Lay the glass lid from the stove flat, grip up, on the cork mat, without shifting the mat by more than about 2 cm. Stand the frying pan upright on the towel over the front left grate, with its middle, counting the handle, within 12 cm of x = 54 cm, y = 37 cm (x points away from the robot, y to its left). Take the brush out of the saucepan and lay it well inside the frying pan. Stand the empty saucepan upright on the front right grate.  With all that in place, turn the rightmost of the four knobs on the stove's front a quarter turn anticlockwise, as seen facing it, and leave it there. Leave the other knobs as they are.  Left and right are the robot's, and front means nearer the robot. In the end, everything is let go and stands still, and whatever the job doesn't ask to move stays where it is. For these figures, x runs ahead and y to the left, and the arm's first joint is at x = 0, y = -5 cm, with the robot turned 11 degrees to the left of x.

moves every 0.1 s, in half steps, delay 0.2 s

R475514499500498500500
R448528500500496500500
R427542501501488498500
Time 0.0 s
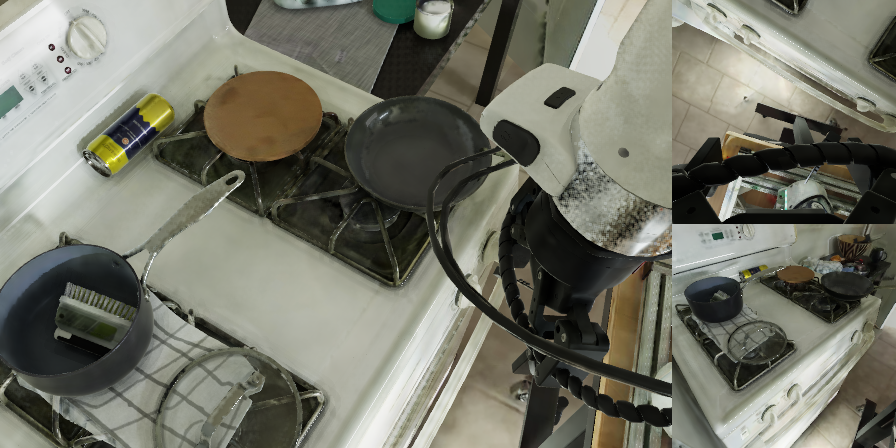C557 R536621306489599501504500600089e661566313

R415550501501480496500
R410552502504468495463
R406546501504456495463
R403542498504452495467
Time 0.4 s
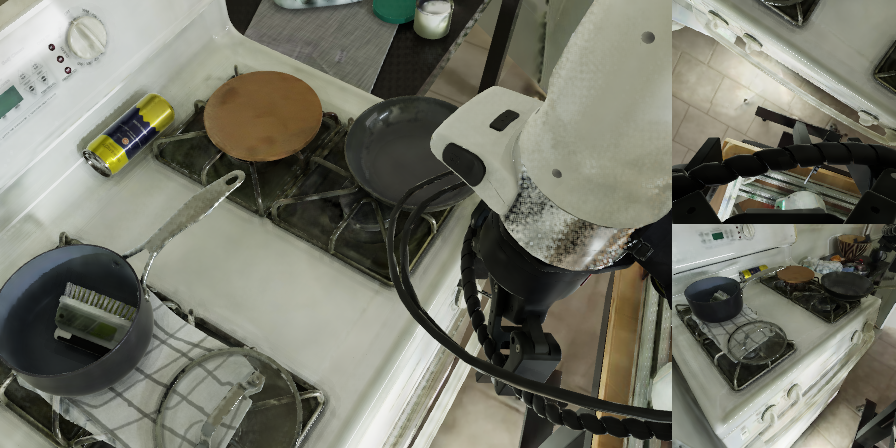C557 R529627306490599500499500600087e655563314

R399542497504450495476
R414532497503460497486
R412534497503462497500
R409534498503462497500
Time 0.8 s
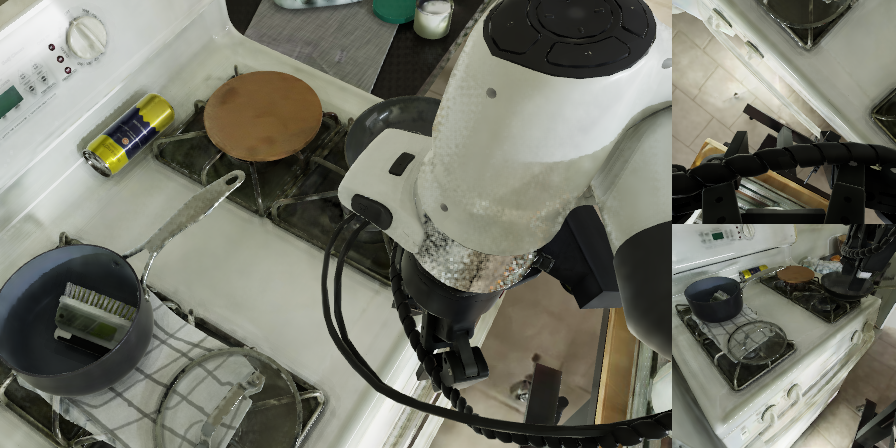C557 R516636307493600499476499597051e640560316

R411532498502462499500
R405536499501462496500
R401540500501460496500
R402538500503462497500
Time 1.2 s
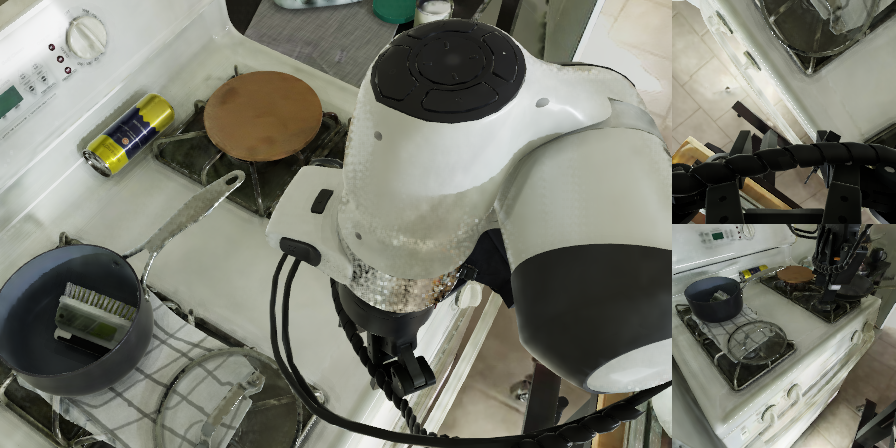C557 R507641306495600499461499592051e629559318

R399542499503460497500
R399542499503458497500
R407536499501462498500
R404538501501458498500
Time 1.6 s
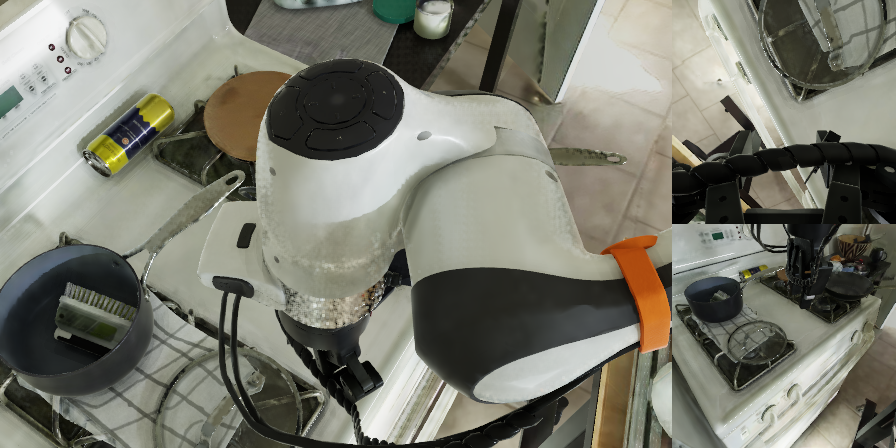C557 R495649307497600499443499582051e614561320

R402538500503454497500
R421526501502464499500
R423526500502466499500
R430522499502468499500
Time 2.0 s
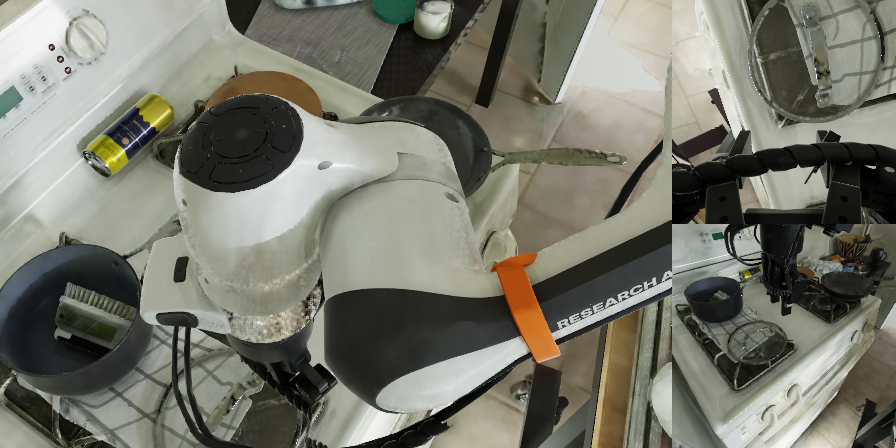C557 R484656307500600499428500570051e601564321

R440514500502472499500
R449518498502480499500
R459520499502488499500
R465520499502492499500
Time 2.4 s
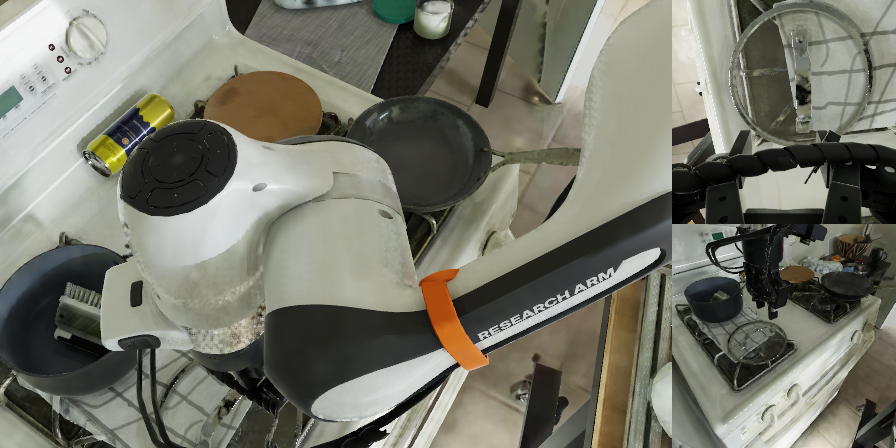C557 R477660307500600499421500561051e593567322

R469516500502494501500
R471512500502494501500
R473510501501494502500
R473508501501494502500
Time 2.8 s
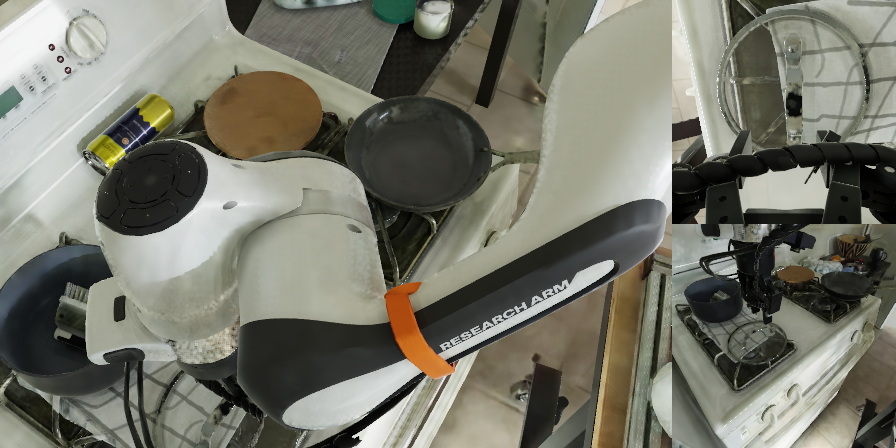C557 R474665307502600500419502559051e589570323

R473510501501496502500
R473508501
R475504499
R477500500503496505500
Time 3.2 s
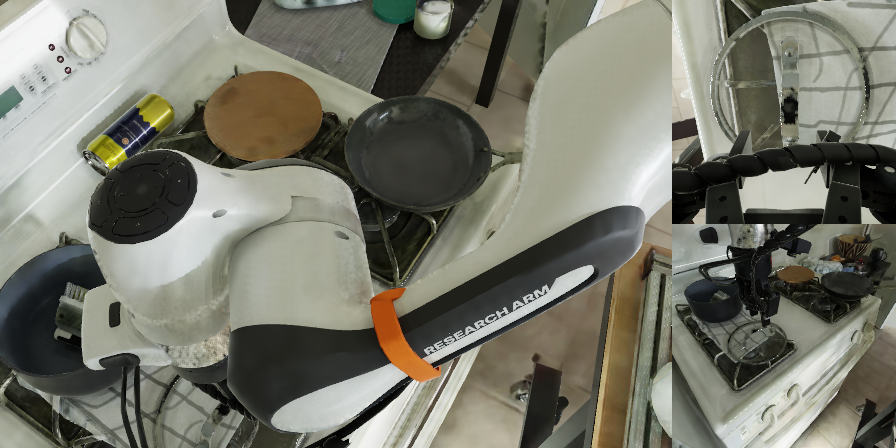C557 R473667307502600499419502558051e587571323

R479494501503496505500
R482492499503496505500
R484492500
R485492500
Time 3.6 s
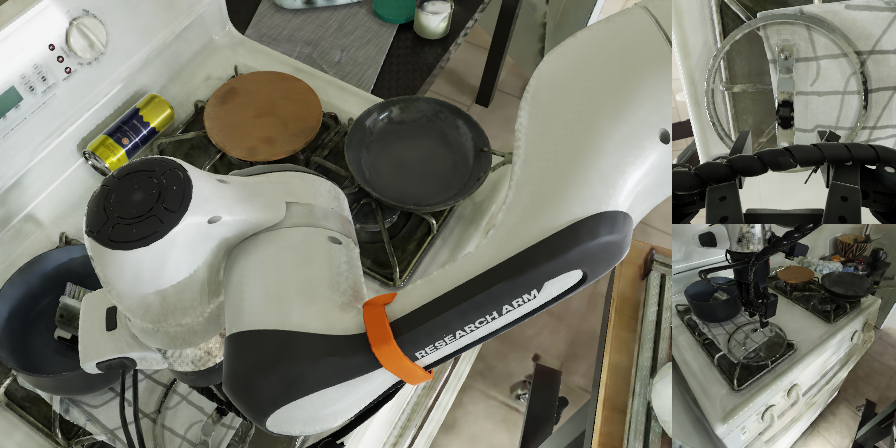C557 R472668307502600500419502558051e586572323

R487494501
R491496502
R493500502
R497502503
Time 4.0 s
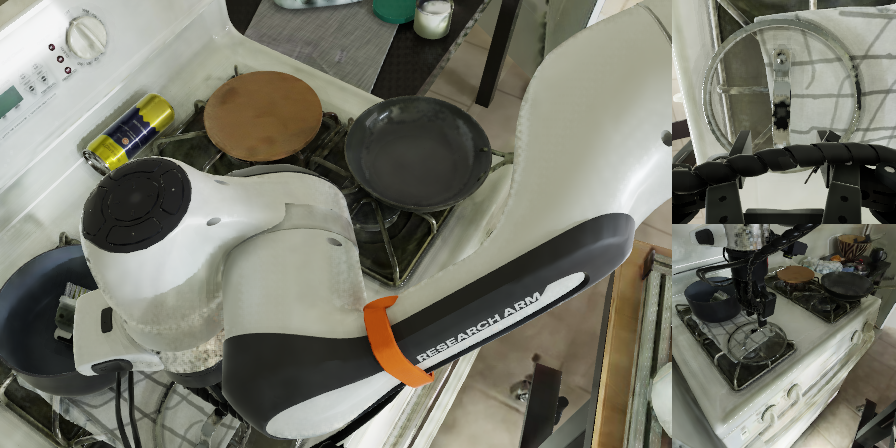C557 R471667307500600501418500557051e586572323

hold
hold
hold
hold
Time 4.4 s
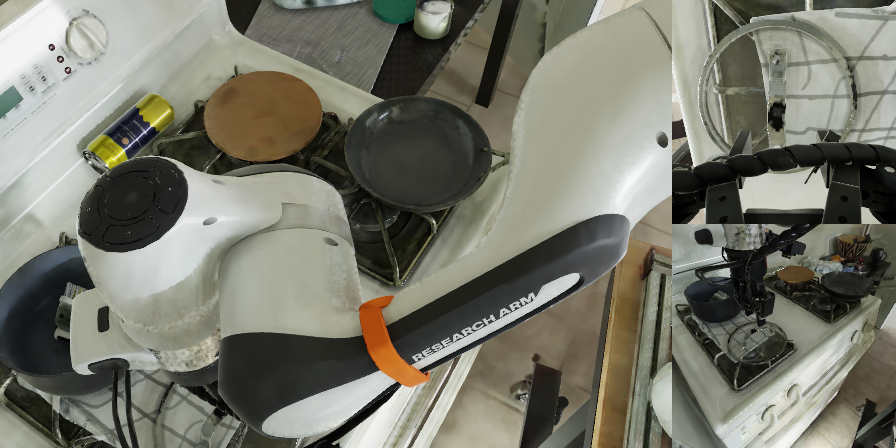C557 R470667307500600501418500557051e585572323

hold
R501524498
R502550499
R502562501
R506568502
R508548502
R510526501
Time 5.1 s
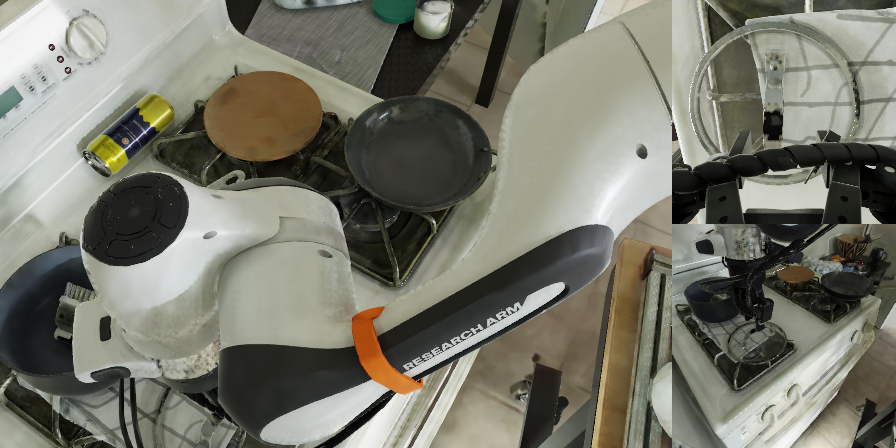C557 R469674307500600500417500556051e583573323

R510508501500502500460
R512500501500502500460
R512500501500502500460
R512500501500502500462
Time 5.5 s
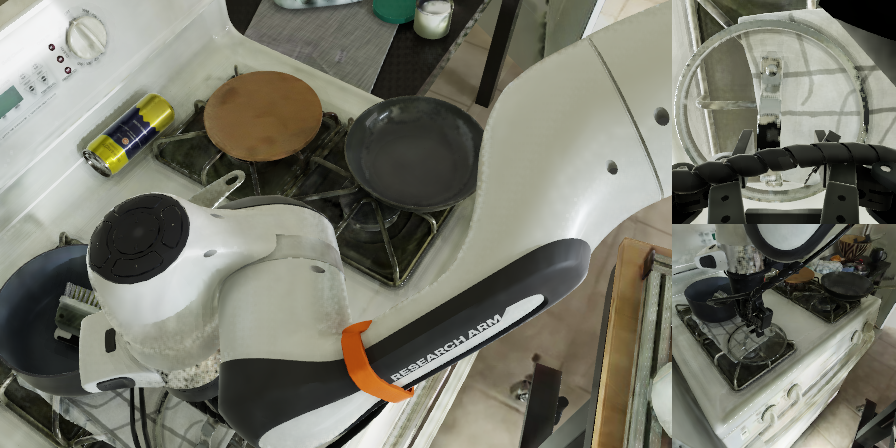C557 R469677307501600500417500556038e581574323

R512500501500502500471
R512498503500502500481
R512498503500502500484
R510498503500502500484
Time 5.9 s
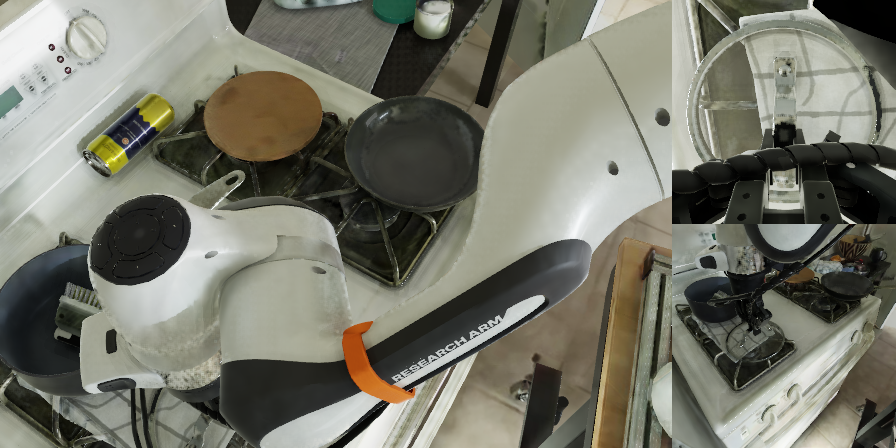C557 R469677307500600500417500556016e582574323

R508498500500502500484
R504498499
hold
hold
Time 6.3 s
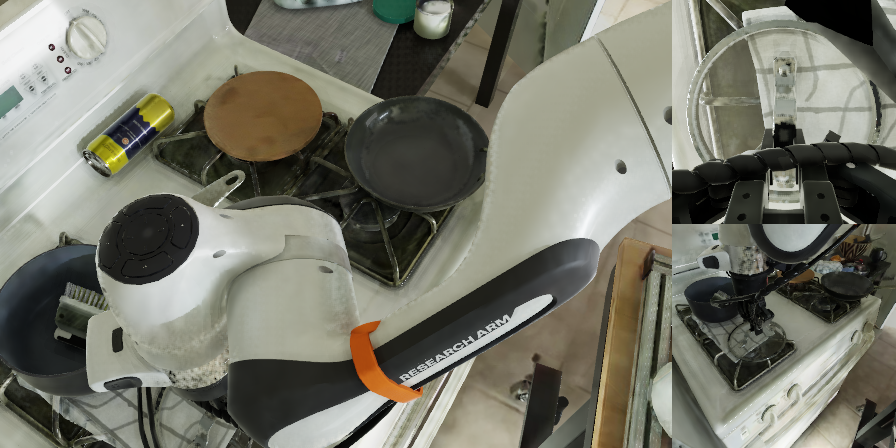C557 R470677307500600501418500557016e583574323

hold
R501480498
R504462495
R508436494
R513412491
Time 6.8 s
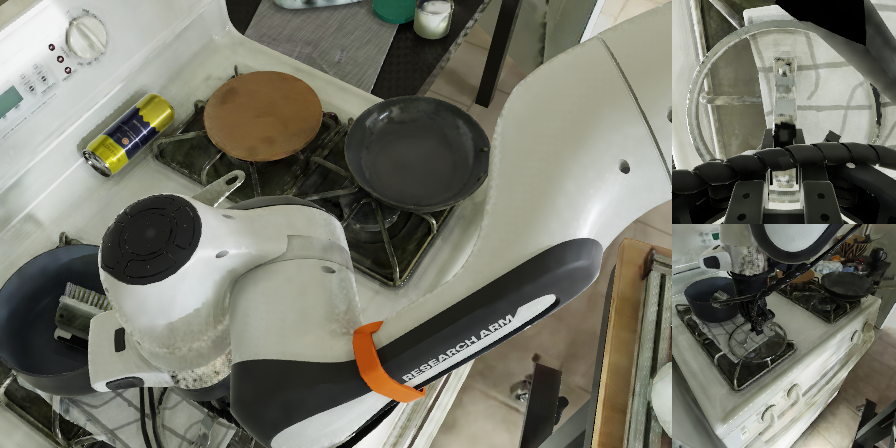C557 R470677307500600501418500557016e584573323

R513424491
R507442489
R503466490
R499484489
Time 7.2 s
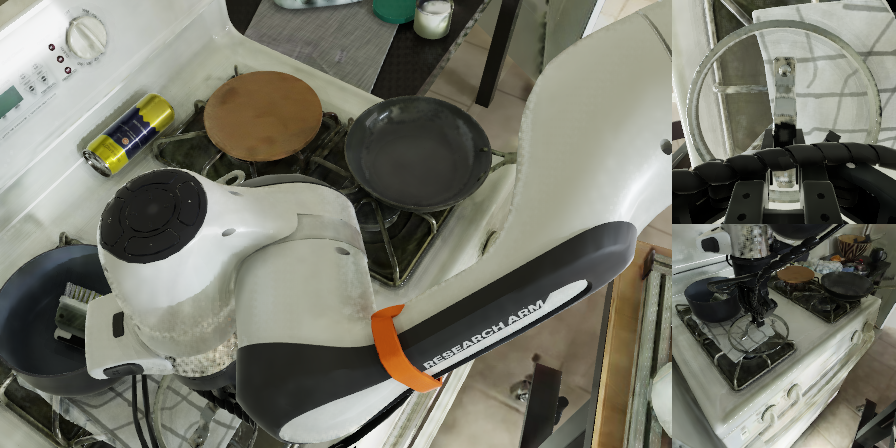C557 R472668308499600501418498557016e587571322

R496492491
R496492491
R494492490
R491492494
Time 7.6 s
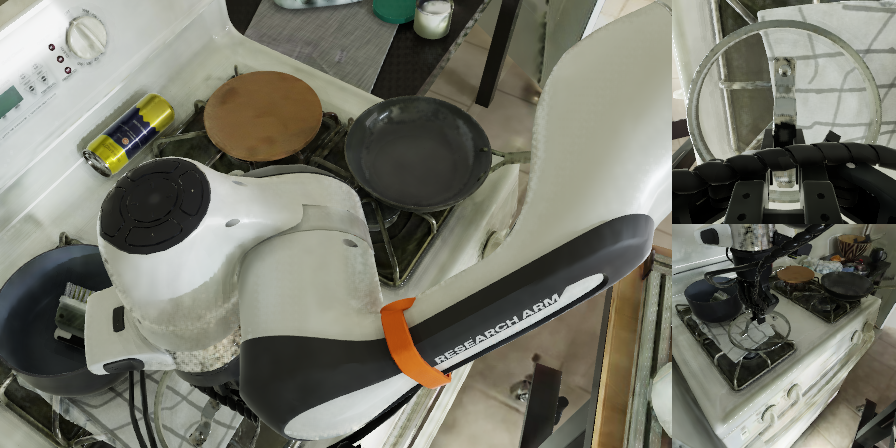C557 R473667307500600501418499557016e588570322

R491494495
R492498500
R494502500
R496506501
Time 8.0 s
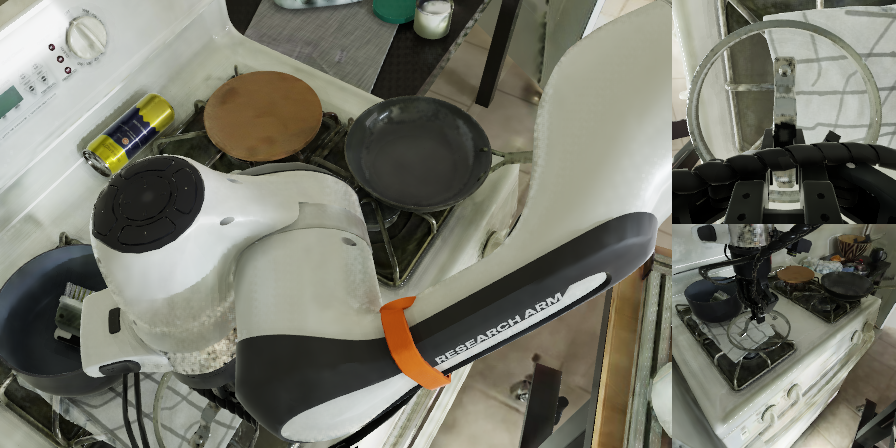C557 R473665306500600501418500557016e588570322

R498504501
hold
hold
hold
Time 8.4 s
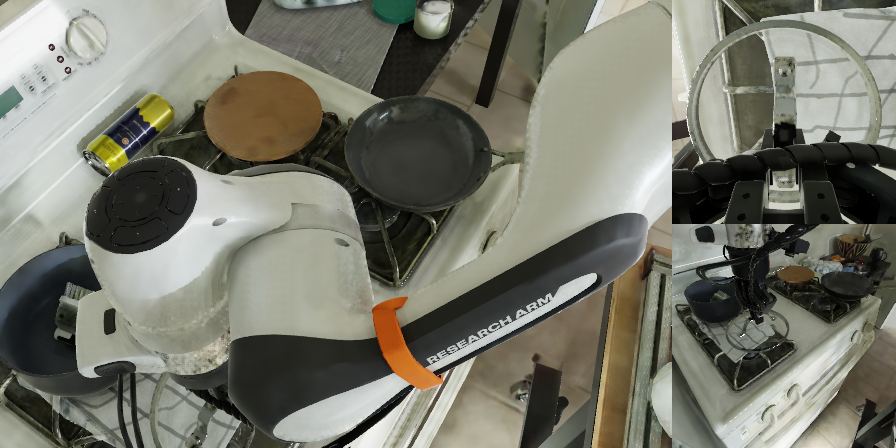C557 R472666306501600500418500557016e587571322

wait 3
R508486525
R512472547
R524470573500510500490
R531472589500518500490
R534480582500520500490
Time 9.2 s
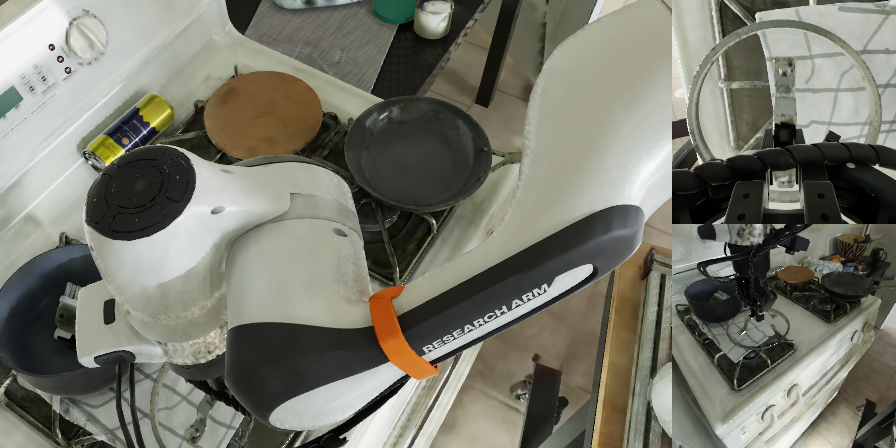C557 R472665309501600500418500558016e587571323

R542488582500524500490
R548494582502526501490
R553496587502530501490
R545496564502526501490
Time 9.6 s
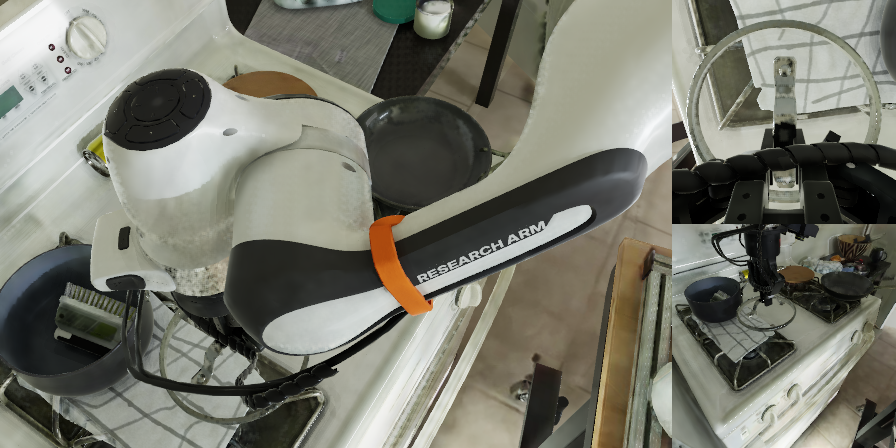C557 R474661323501600500425501566016e591569326

R544496566502526501490
R546496568501526502490
R549496580501528502490
R541498563501524502490
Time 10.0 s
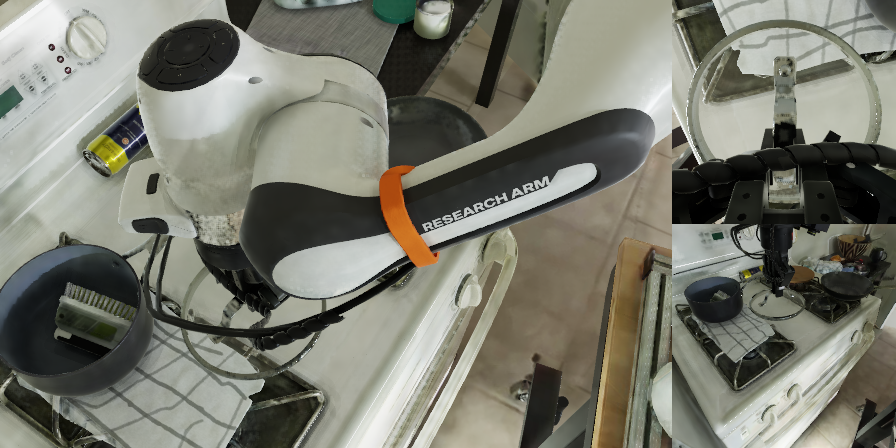C557 R478661333502600500432501573016e594567327

R540496567501524502490
R539496569501526502490
R542496580501528502490
R535498561501524502490
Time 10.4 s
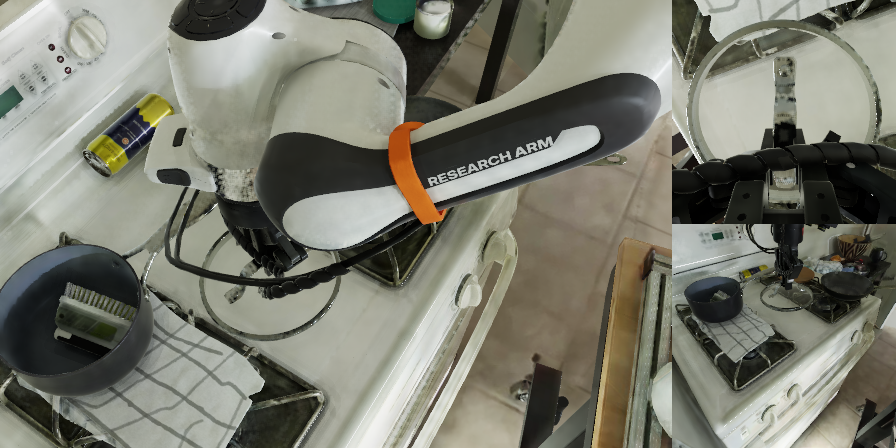C557 R482660344502600500439501580016e596566329

R536498566501526502490
R533496569501528502490
R534496580501530502490
R531496562501524502490
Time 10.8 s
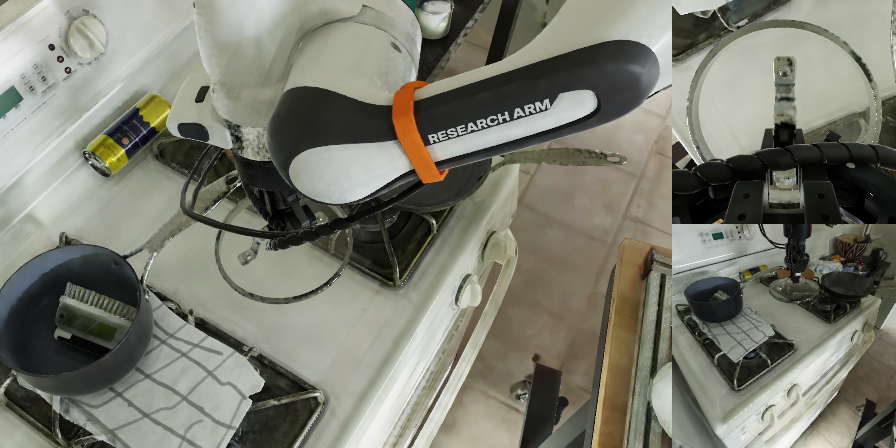C557 R485660355502600500448501586016e598566331

R528496566501526502490
R525496569501530502490
R521494581501534502490
R516494564501528502490
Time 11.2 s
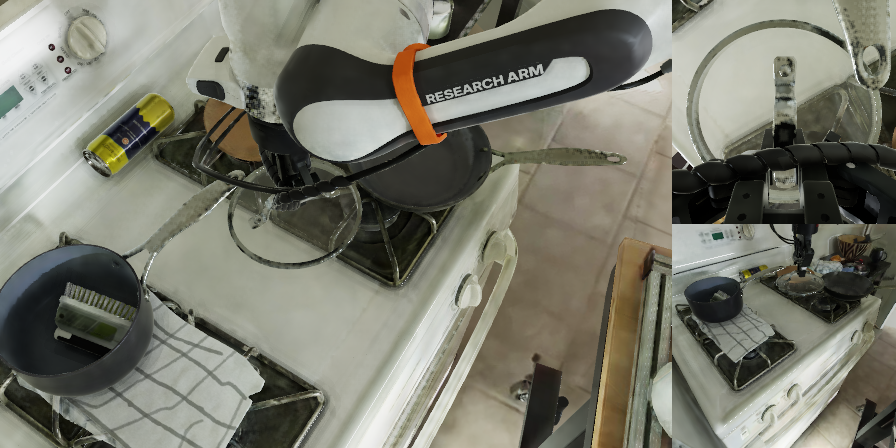C557 R488659366502600500458501591016e599565333

R508492571501526502490
R498492574499526502490
R493494587499528502490
R492498568500524500490
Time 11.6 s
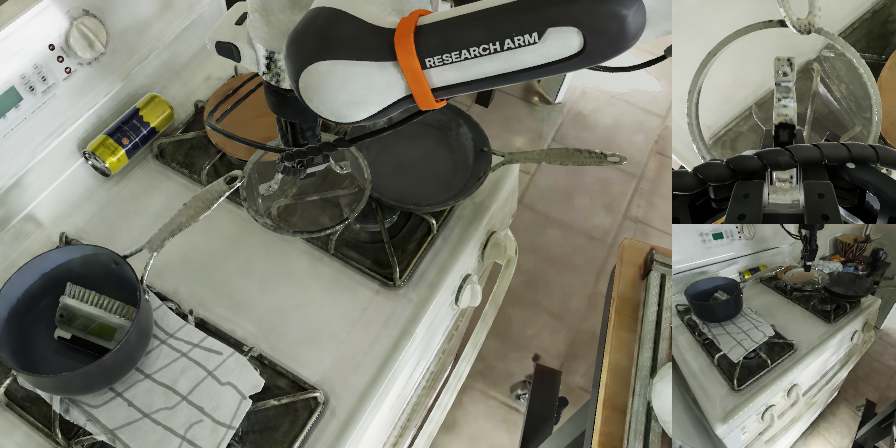C557 R491658378501600500471500596016e599566335

R482502574500524500490
R473502576501524498490
R466500586501528498490
R471500569501522498490
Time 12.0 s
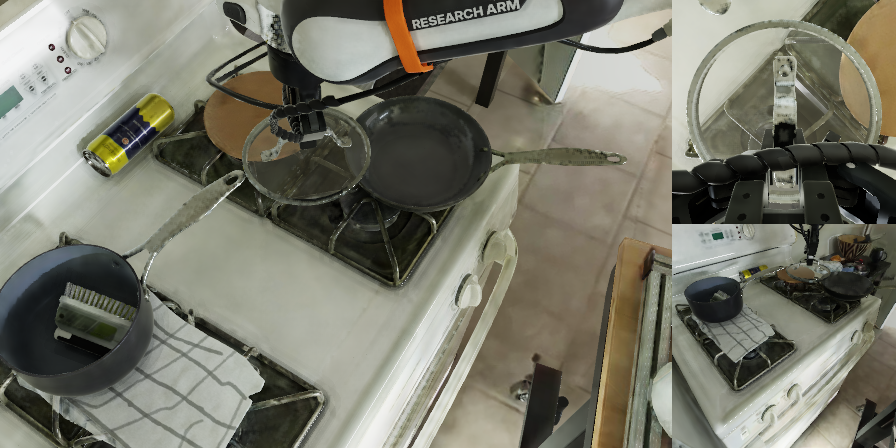C557 R491657388500600500481500598016e596568338

R462502572500524500490
R455502575500526500490
R444500582501530498490
R455502566501524498490
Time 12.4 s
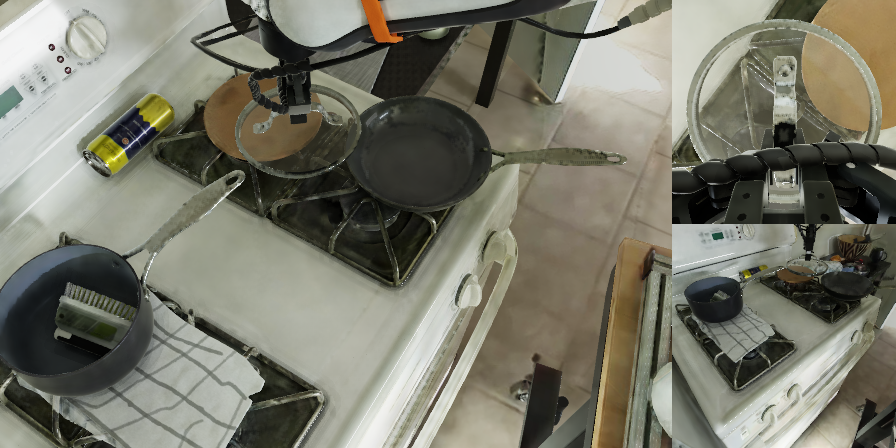C557 R487657398500600499490501600016e591572343

R449506571501526498490
R446510574501532498490
R443510580502536499490
R442528584502534499490
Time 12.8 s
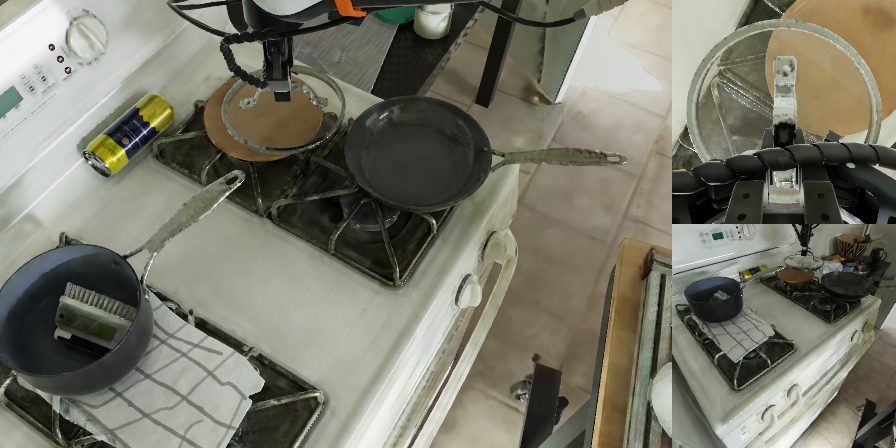C557 R481657408500600499502501600016e583578348

R443546580502532499490
R447554571502528499490
R461560552502526499490
R472556534502522499490
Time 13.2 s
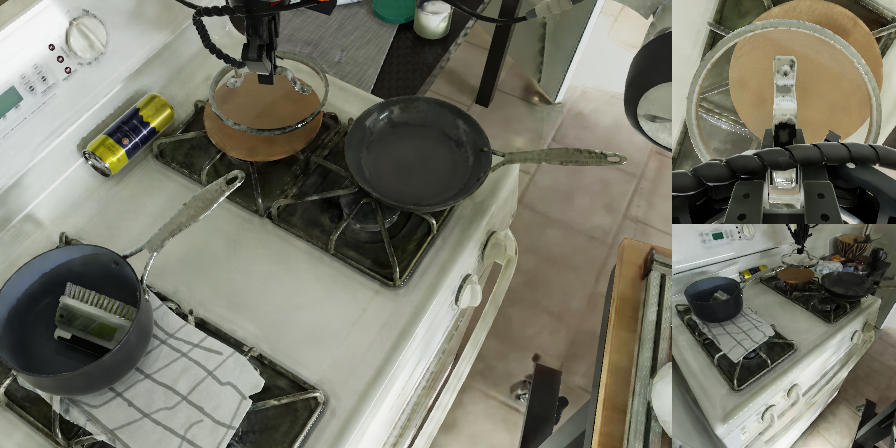C557 R476660417500600498515501599016e577586353

R482546520502518499490
R486536513504516501490
R487526511506514502490
R489522511506512502490
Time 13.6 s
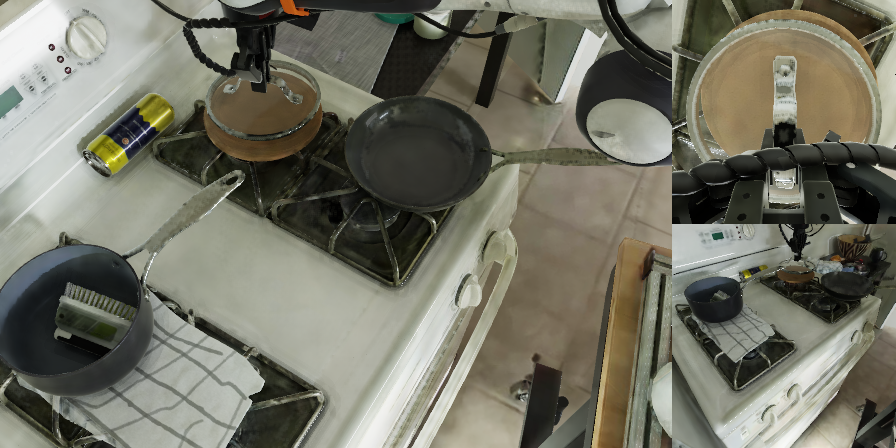C557 R473669421502600497523502597016e572594357

R491522512506508502490
R493524511506506502490
R493526511506506502490
R493526511506506502490
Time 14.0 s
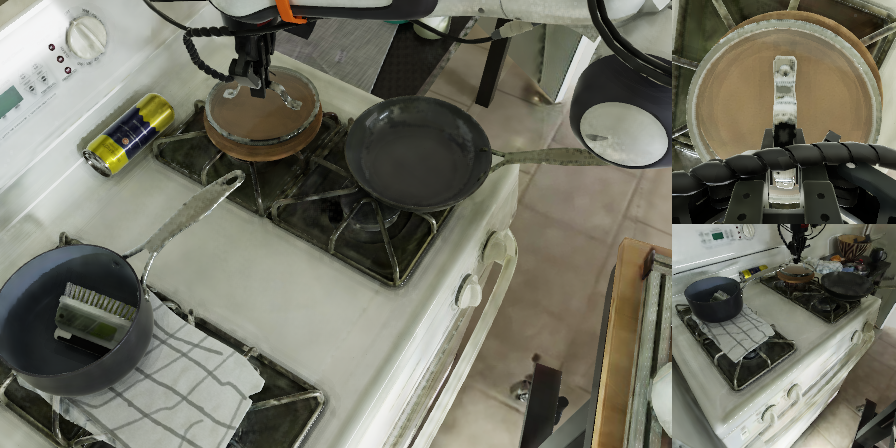C557 R473671422502600497526502597016e571595357

R495522509506506502490
R496516507506506502490
R498510508506506502490
R498508506504506501490
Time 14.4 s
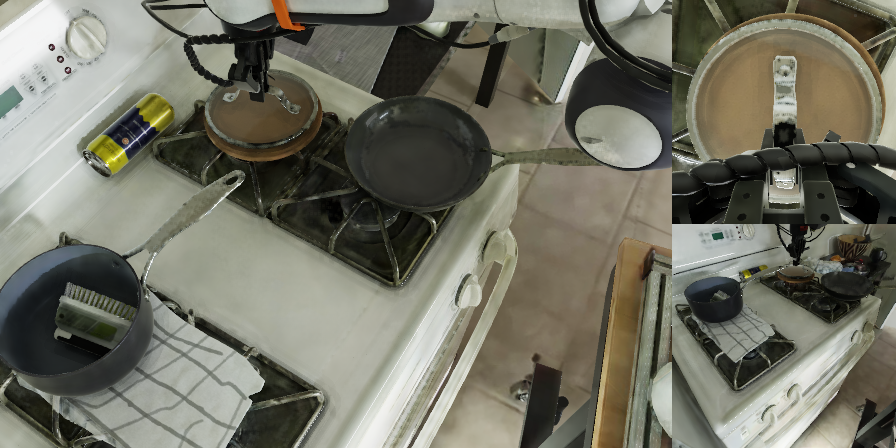C557 R472674422501600498526502597016e571596358

R498506506504506501490
R498506506504506501490
R499506504504504501490
R499506502
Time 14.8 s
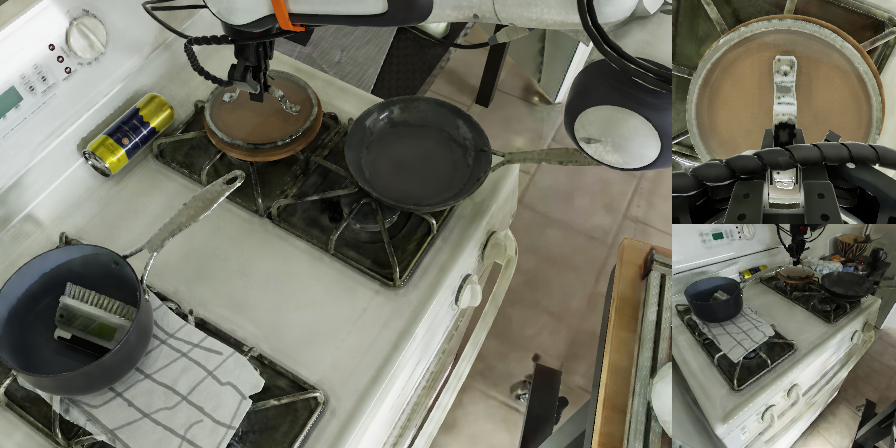C557 R472674423501600498527502596016e571596358

R499504498
R499500496
R501498496
R502496499
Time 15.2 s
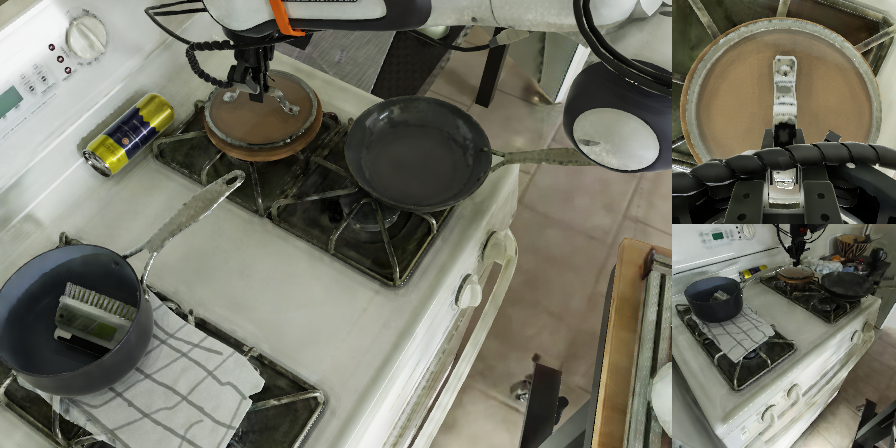C557 R472675423501600499528500596016e570596357

R504496501
R504496501
R502496499
R502496499
